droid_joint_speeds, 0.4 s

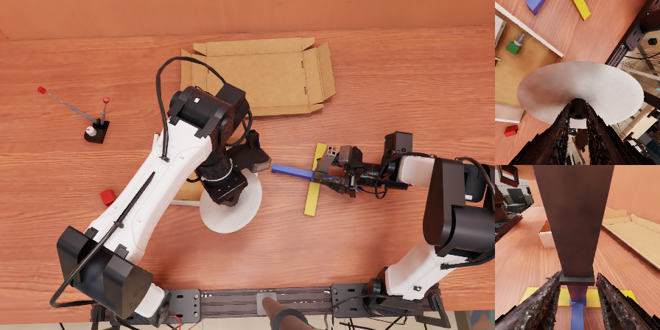R joints -12 109 43 -21 -74 -86, 299 -148 70, 23 93 -28, 97 -24 0, 45. L joints -31 99 94 -96 18 28, 205 69 211, -31 -17 -94, -79 -51 35, 21. Camera 38 30 885, 33 0 -95, -3 -100 -1

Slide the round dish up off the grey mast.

[0.00, 0.00, 0.00, 0.00, 0.00, 0.00, 0.50, -0.45, -0.21, -0.76, 0.38, -0.45, -0.72, 1.00]
